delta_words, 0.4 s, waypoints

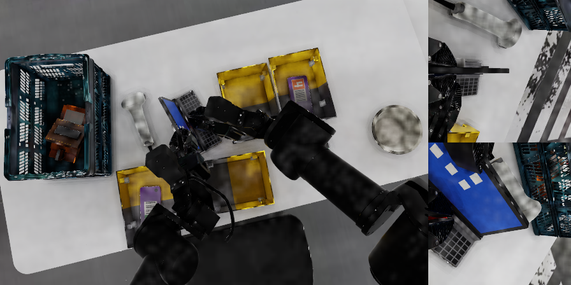R -58 813 164, -71 67 22, 28 -1 96, 1. L -88 747 105, -20 67 72, 84 -25 47, 9. Camera 853, -1 99 12, 100 1 0

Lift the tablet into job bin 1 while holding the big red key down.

R right 4 down 8 near 6 tipnear 1 tipright 1 open 1 L left 2 up 10 near 2 cw 1 close 9
